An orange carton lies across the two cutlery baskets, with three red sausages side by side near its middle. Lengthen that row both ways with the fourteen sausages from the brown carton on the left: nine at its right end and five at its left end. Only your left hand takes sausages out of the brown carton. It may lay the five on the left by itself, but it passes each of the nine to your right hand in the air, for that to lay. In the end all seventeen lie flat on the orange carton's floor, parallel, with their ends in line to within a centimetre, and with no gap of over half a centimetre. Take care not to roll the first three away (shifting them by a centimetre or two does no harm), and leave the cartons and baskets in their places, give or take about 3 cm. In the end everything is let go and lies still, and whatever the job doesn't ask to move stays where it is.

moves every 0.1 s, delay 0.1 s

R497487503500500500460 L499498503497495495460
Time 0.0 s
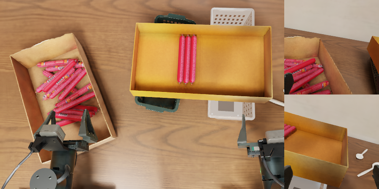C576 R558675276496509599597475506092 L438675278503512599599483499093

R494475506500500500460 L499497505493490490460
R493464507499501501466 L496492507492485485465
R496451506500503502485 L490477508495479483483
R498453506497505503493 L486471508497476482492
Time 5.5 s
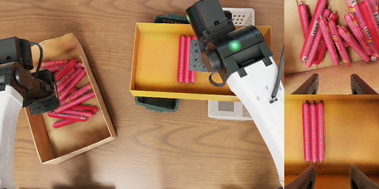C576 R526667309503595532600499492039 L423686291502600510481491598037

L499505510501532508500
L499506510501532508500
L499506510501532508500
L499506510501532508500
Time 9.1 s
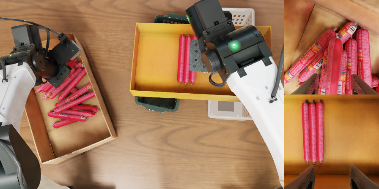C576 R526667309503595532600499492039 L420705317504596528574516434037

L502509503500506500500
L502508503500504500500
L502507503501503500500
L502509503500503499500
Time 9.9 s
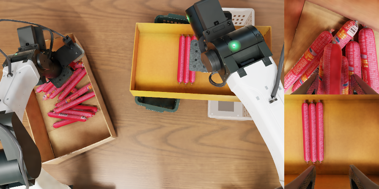C576 R526667309503595532600499492039 L420711317505597525571514431037

L502502502501503500500
L502502502501503500500
L502502502
L502502502
L502502501
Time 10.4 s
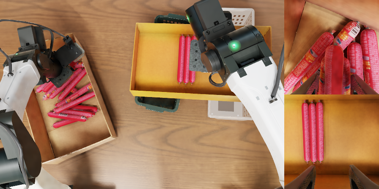C576 R526667309503595532600499492039 L420712318505597525570515430037

L502501500
L502500500
hold
hold
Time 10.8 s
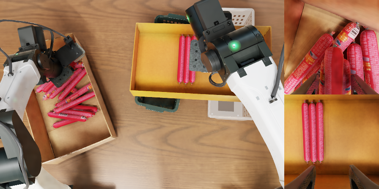C576 R526667309503595532600499492039 L420712318506596526569515429037

R490495498 L501500499500500499473
R481490496500500501500 L501500499500500499473
R478489497500500505500 L501501499500500500487
R478488499501500510500 L500503497499499500494
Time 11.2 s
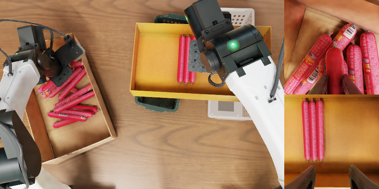C576 R525666308503595531600499492039 L421712319507596527569515429017

R481490498500500512500 L500488496501499501494
R481490498500499514500 L501473495503500501494
R484489498501499511500 L501470495504500501504
R486488497500499511500 L502456498505499500500
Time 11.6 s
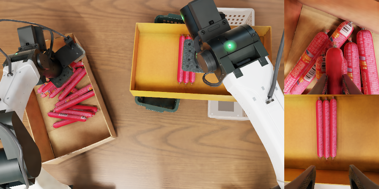C576 R520666308494595530599508492039 L421711318507596526569514429017

R489488496501500511500 L504448498505498499500
R489487497501500511500 L505444502505497498500
R490486496501500512500 L513440509505494493500
R489485494500500513500 L521441510501491488500
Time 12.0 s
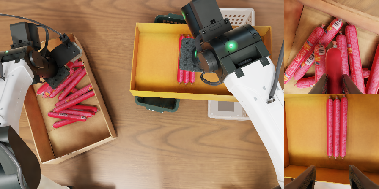C576 R517665308486595530598517493039 L422701314509597522570510429017

R491485494501500512500 L519453510502491488500
R490485494500500512500 L528462512501490487500
R490485494500500513500 L537470508496489484500
R491487494500500511500 L534477507497491486500
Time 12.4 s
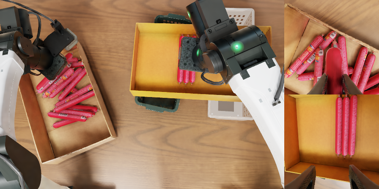C576 R514664308477593529596526493039 L428688315517596521576500435017

R491486493500500512500 L536480510496489484500
R489485493501500513500 L539480506493488483500
R491485494501500511500 L534482507495490485500
R491485493500500511500 L537480507495489484500
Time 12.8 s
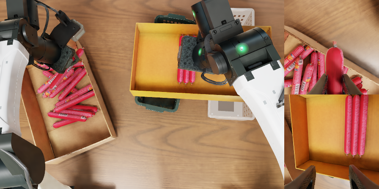C576 R512663308468590529593536492039 L438683317529594516580485442017

R490485493500499513500 L540478506493488483500
R491486494500500511500 L535481506494490485500
R491486493500500512500 L539481506493490484500
R489485493500499513500 L541480505492488482500
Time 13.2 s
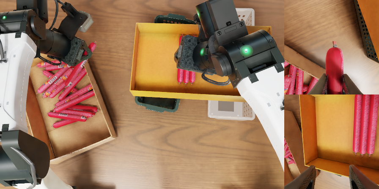C576 R510662307459587528589544492039 L448678318541590513582470451017

R491485492500499511500 L536482504493490485500
R491485492500499511500 L539483503492489483500
R489484493500499513500 L543482504491489482500
R491485493500500511500 L537485503492490484500
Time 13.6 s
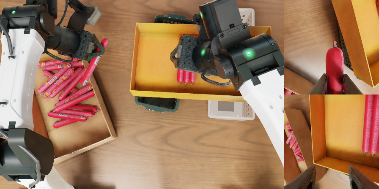C576 R507661307451583528585552492039 L458675319552585510581455462017

R491486493499500512500 L540485504491490483500
R489485493499499513500 L543485505491488482500
R491486493499499511500 L537487503492490484500
R489487492499499511500 L540490499489490484500
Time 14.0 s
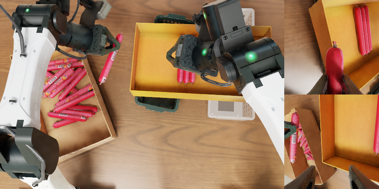C576 R505660307443578528579561492039 L470672321563577510576441472017

R488488493500499510500 L538493497487490484500
R488488493500499510500 L537493496487491484500
R488491494500499507500 L533492494488492486500
R488494494500499505500 L527492494490493489500
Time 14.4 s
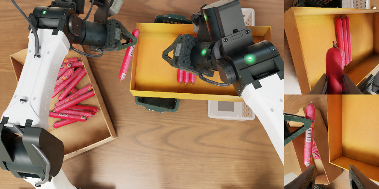C576 R502660307438573528574567491039 L480670322572568511569430483017

R488495494500499504500 L523492493491495491500
R489496495 L520491493493496493500
R488497494 L517490494495497494500
R488497494 L515491493496497494500
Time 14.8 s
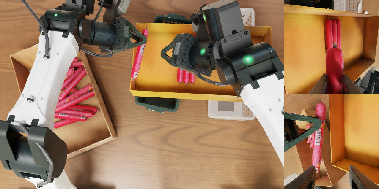C576 R501660308436571529572568490039 L487670323576564510565424491017

R488499494 L514490493496498495500
R489500495 L513489492496498495500
R489502495 L514487493497498495500
R491502495 L511488494498499496500
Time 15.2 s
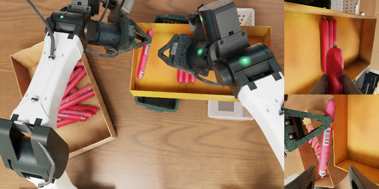C576 R499660308436571529572569491039 L490671323578562510563422495017

R492502495 L508489492498499497500
R493501496 L506488493
R493501496 L505489493
R493501496 L505488493
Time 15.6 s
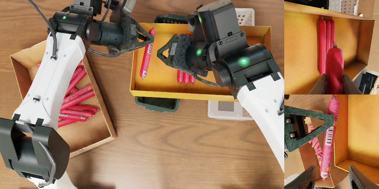C576 R499660308435570529572569491039 L491671323578561510562421498017

R493501496 L505488493
R494501496 L504488494
R496501498 L502489495
R498501499 L501493497
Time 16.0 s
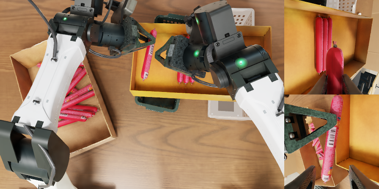C576 R498660307435570528572569492039 L492669322579560510561421498017

L500497499
hold
L500502500
hold
L500502500
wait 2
R493506503497502500500
R487510505496504500500
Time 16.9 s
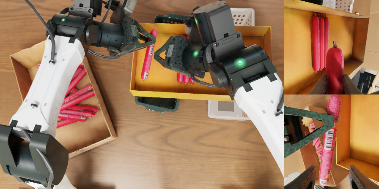C576 R497661307435570528571570491039 L492668321580560510560420497017

R485512506495505500500
R492505505497505500500
R495502507498505499500
R496500508499505499500
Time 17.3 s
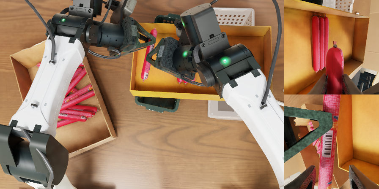C576 R492665307435571525570570486039 L492668321580560510560420497017

R494501509499505499500
R494497509500505500500
R494494510501505500500
R494493511501505500500
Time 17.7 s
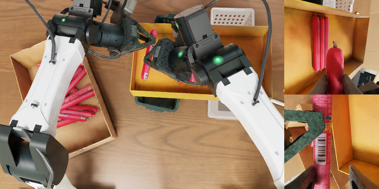C576 R490669307436573523570568480039 L492668321580560510560420497017

R494493511502504500500
R496491511503504501500
R498488510504503501500
R500488508503502500500
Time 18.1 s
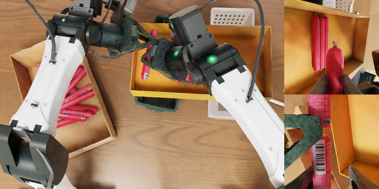C576 R489670308436573523570568477039 L492668321580560510560420497017

R500488507503502500500
R500488508504502500500
R500489507504502500500
R500491506503501499500
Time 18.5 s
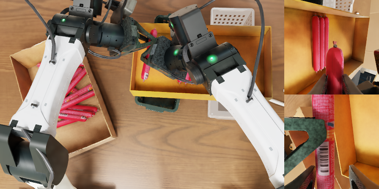C576 R488669309436573524569568477039 L492668321580560510560420497017

R501493504
R500496502
hold
hold
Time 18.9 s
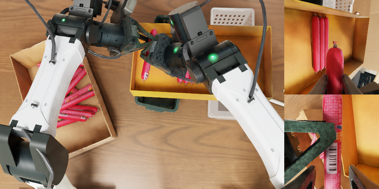C576 R488667310436573526569568478039 L492668321580560510560420497017

R500499500500500500472
R500499500500500500472
R500501499500500500486
R500500500500500501495
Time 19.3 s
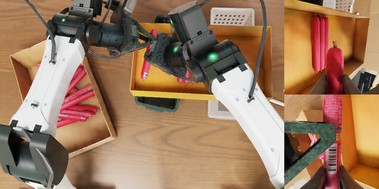C576 R489667311437573526570568478016 L492668321580560510560420497017

R500500500500500501495
R500500500500500501495
R500500500500500500505
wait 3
L500500500500500500520
L500500500500500500520
L500500500500500500512
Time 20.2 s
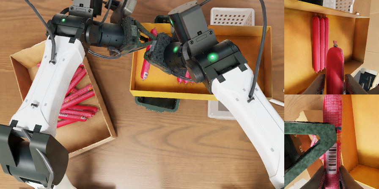C576 R489667311437573526570568478015 L492668321580560510560420497030

hold
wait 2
L488492498501501502500
L475484496502502504500
L473477500506503505500
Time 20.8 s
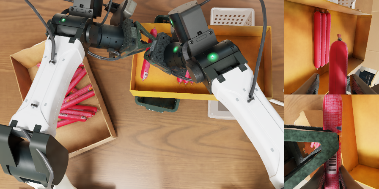C576 R488667311437573526570568478015 L491668319579561507561421501036

R510491497501500498500 L467479503513506509500
R520482493501499495500 L463487501515509515500
R530479494504499491500 L457498499517510520500
R536474501509498489500 L454505499518511522500
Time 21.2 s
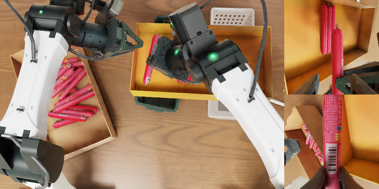C576 R491668307440577521573564475015 L482662316574567505567426495036

R543478505512498487500 L453511496517511524500
R544482506512497485500 L452509493517512524500
R544487506512497484500 L452509489517512525500
R544490507512497484500 L451511486515511525500
